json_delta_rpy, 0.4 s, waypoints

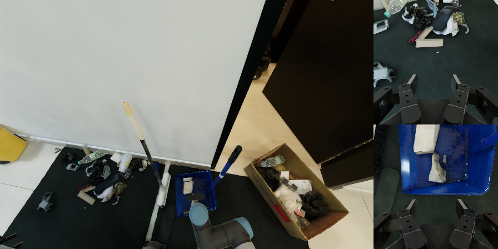R 271 28 217, 9 3 -100, 26 -96 0, 62. L -17 890 297, 52 -19 -83, -35 -94 0, 55. Camera 214 42 1198, 54 12 -83, 18 -98 -3

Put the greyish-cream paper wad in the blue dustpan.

{"right": {"position": {"x": 0.9, "y": 1.1, "z": 3.9}, "rotation": {"roll": 0.0, "pitch": -0.3, "yaw": 0.0}, "grip": 0.73}, "left": {"position": {"x": 0.2, "y": 0.0, "z": 0.2}}}
